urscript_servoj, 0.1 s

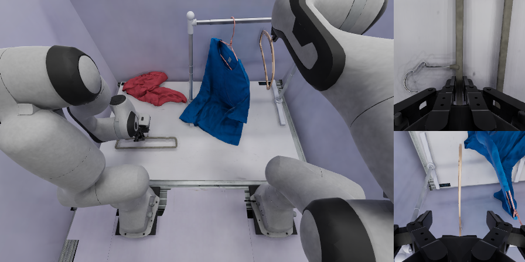R joints -24 -44 20 -135 15 123 133, 450 -290 519, 50 -7 -86, 13 99 0, 83. L joints 7 7 0 -166 -1 174 53, 334 348 27, 0 0 -100, -100 -1 0, 10. Camera -107 23 865, 50 1 -87, 0 -100 -2
servoj([-0.4115, -0.7623, 0.3543, -2.3568, 0.2581, 2.1527, 2.3207]) # right
rq_move(7) # right
servoj([0.1155, 0.1303, 0.0060, -2.8968, -0.0240, 3.0295, 0.9176]) # left
rq_move(224) # left

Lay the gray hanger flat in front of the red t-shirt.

servoj([-0.4155, -0.7304, 0.3663, -2.3689, 0.2608, 2.1925, 2.3197]) # right
rq_move(14) # right
rq_move(147) # left
